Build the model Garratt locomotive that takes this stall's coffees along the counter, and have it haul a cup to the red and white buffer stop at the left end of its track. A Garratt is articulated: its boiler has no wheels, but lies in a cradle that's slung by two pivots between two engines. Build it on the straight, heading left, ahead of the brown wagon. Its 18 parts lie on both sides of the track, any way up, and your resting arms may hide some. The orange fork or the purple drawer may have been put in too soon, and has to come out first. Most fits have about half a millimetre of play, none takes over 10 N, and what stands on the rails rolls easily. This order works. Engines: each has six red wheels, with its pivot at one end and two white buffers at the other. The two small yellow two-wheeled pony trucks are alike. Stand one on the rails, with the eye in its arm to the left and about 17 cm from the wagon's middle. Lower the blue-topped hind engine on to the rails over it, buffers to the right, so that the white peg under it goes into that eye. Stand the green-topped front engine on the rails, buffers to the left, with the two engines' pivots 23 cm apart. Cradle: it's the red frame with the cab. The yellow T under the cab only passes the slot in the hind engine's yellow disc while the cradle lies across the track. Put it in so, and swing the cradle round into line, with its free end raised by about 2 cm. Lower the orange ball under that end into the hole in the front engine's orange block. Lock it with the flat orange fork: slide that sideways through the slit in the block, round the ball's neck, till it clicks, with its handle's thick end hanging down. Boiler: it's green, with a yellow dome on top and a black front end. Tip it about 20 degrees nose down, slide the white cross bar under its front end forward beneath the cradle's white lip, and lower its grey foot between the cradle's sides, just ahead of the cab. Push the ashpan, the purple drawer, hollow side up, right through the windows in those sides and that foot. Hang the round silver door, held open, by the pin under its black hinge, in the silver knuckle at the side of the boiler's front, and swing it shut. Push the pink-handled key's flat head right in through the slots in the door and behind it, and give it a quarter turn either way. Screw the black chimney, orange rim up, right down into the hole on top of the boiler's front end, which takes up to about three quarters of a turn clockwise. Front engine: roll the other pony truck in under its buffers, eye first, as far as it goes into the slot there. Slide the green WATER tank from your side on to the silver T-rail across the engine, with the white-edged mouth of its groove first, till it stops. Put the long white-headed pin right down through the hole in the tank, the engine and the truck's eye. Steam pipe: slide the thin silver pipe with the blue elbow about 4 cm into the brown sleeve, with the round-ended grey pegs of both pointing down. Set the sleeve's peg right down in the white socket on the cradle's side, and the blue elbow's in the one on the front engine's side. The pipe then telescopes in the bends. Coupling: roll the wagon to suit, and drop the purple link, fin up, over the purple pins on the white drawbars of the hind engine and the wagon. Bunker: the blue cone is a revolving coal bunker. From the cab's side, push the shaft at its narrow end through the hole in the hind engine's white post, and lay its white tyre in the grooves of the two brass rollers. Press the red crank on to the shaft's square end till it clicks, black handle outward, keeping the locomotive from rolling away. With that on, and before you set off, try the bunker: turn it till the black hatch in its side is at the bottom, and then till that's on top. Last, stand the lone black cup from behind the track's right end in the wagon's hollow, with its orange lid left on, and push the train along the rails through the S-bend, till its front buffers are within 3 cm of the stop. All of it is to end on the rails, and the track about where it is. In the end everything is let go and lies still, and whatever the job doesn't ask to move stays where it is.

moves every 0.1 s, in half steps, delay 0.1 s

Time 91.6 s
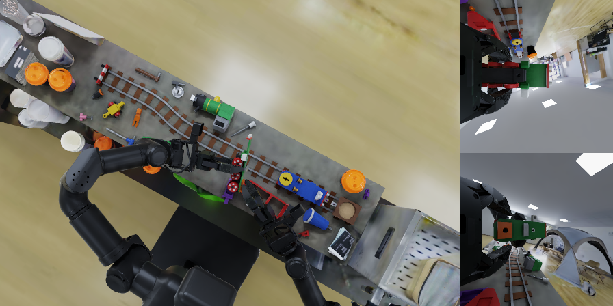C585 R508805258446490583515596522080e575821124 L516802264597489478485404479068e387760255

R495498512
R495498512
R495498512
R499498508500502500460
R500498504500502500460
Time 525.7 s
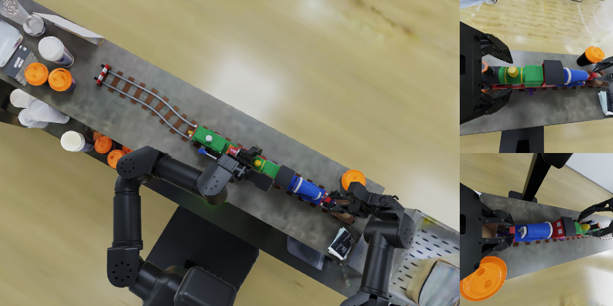C585 R590837236445584505546525585020e587762159 L524834272535593509453526415070e428782265

L502506502
L502508502
L502506502
L502506502
L502504504
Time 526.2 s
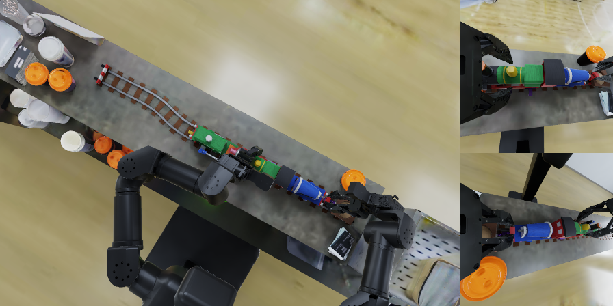C585 R590837236445584505546525585020e587762159 L525835272535593509453526415070e428782265

L502506504e498492502
L502506502e498490502
L499500506
L499500506
L499502506
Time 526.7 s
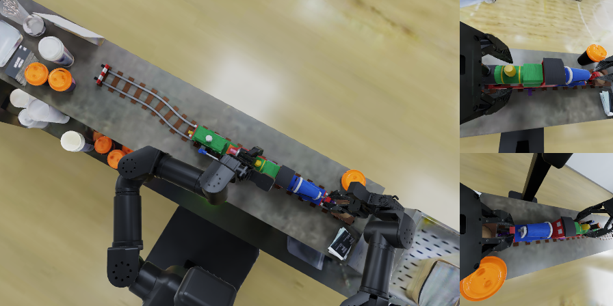C585 R590837236445584505546525585020e587762159 L525836271535593509453526415070e428782265

L499504506
L500506504
L500504504
L500502504500500500460
L500500502500500500460
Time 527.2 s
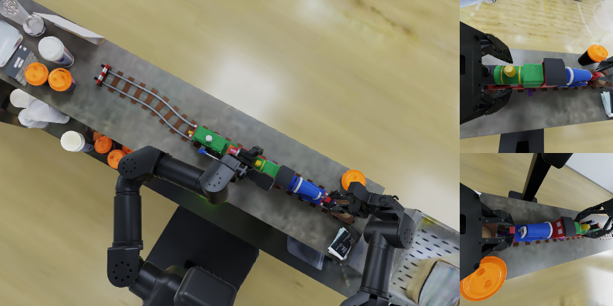C585 R590837236445584505546525585020e587762159 L525837272535593509453526415067e428782265

L500500502500500500460
L498502502500498500460
L498502502500498500460
L498502502500500500460
hold
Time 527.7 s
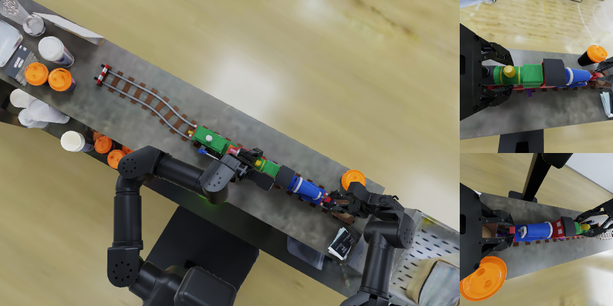C585 R590837236445584505546525585020e587762159 L526837272536593509453526415052e428782265

hold
L496502504
L496502504
L496502502
L498502502
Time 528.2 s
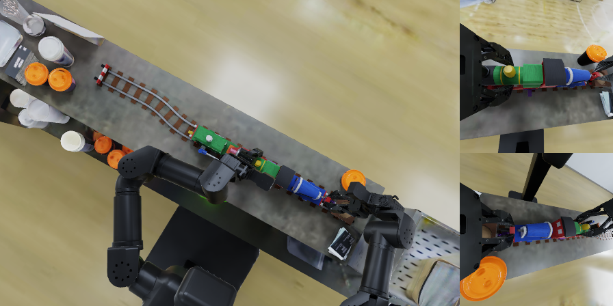C585 R590837236445584505546525585020e587762159 L526837272536593509453526416052e428782265

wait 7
R494502503500498502490
R489504507
R489506507
R491504507
R491502505
R489500505
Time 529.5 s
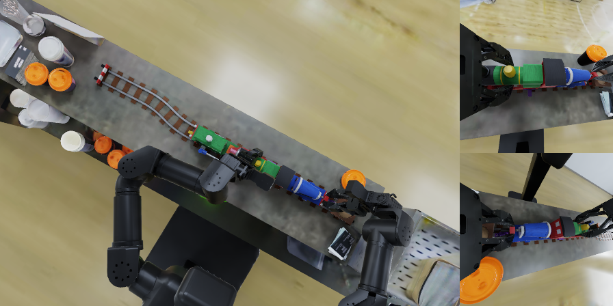C585 R588838237444583504545526586020e586762160 L526837272536593509453526416052e428782265

R489500507
R493498505513500495490
R496500504523498490490
R498500500525498489490
R498500498526500487490
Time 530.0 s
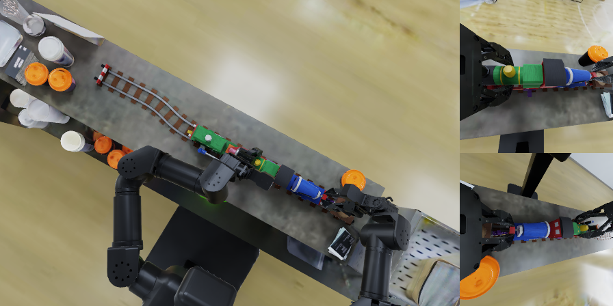C585 R587838239448585513545515588020e588761154 L525837273535593509454526415052e428782265

R498498498526500487490
R496498496525500489490
R496500496515500494490
R496500496
hold
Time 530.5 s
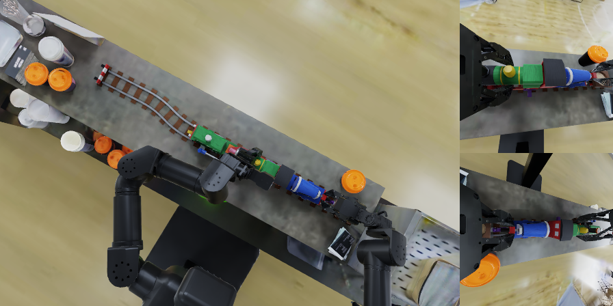C585 R587837239456585528546494589020e591759141 L525837273535593509454526415052e428782265

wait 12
R498500502500498500490
R494500503
R494500501489498505490
R494500501481498510490
R497502506477498512490
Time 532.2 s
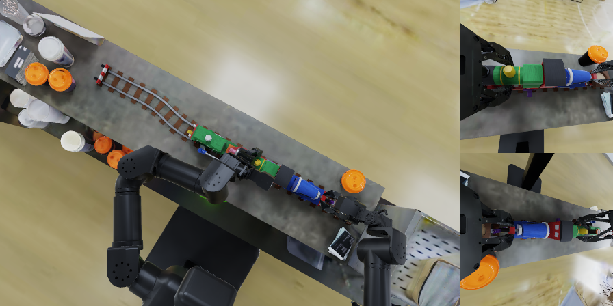C585 R586837238453586522545502589020e590759145 L525837273535593509454526415052e428782265

R500502504477500510490
R500502504477500510490
R498500504479500512490
R498502504479500512490
R498502504477500512490
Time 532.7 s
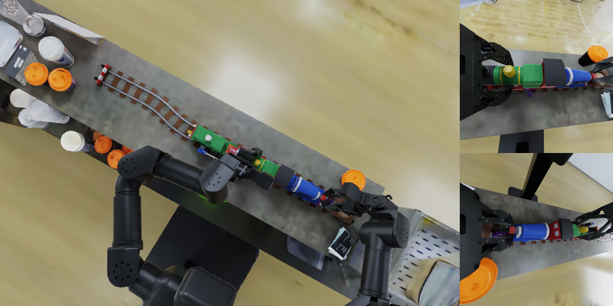C585 R586837238444583504543524587020e586763160 L525837273535593509454526415052e428782265

R497502506477500512490
R497502506477500512490
R497502506479502512490
R495502506479502512490
R495504508487500507490
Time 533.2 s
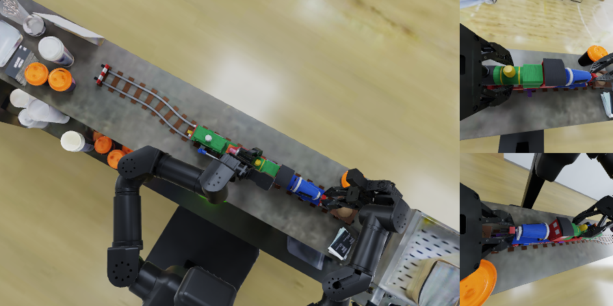C585 R585837238436576490540544580020e578770175 L525837272536593509454526415052e428782265

R504504504492498499490
R508502501494498497490
R508502499
R506500501
R506500501
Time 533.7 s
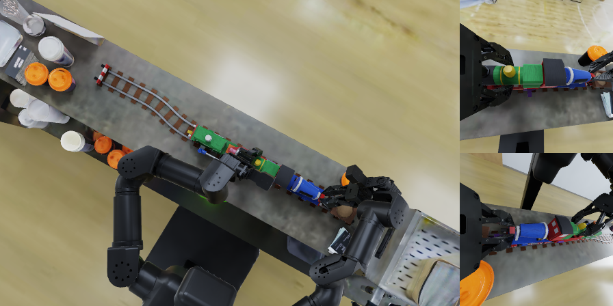C585 R584837238436576488540547579020e574772180 L525837273536593509454526415052e428782265

R504500500
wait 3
R496500502502498500490
R490500503502498502490
R492500503
R496500502
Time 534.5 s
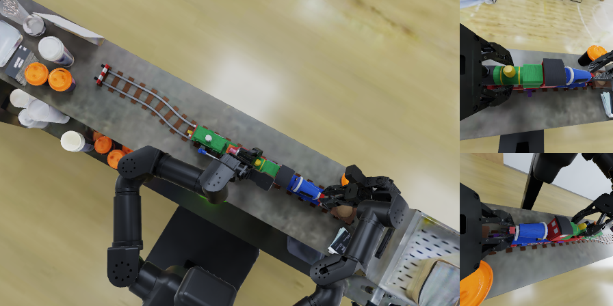C585 R584837238436576488540546579020e574771180 L525837272536593509453526416052e428782265

R496500502
R496500502
R496500502
R496500502
R496500502
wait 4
R498500500500500500514 L500500498500500500514
R500500500
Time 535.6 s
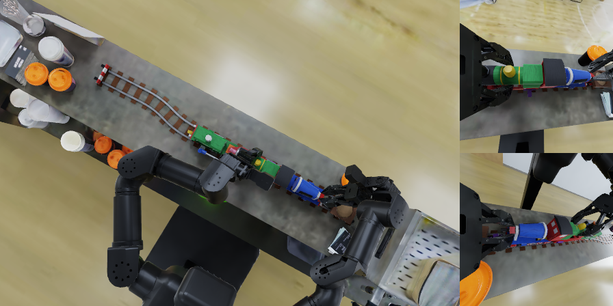C585 R584837238436576488540546579020e574771180 L525837272536593509453526416052e428782265

R500500500500500500515 L500500498500500500518
R502498500500500500509 L502494500500500500512
L502492500500500500506
L502492502
R502496502 L502492502
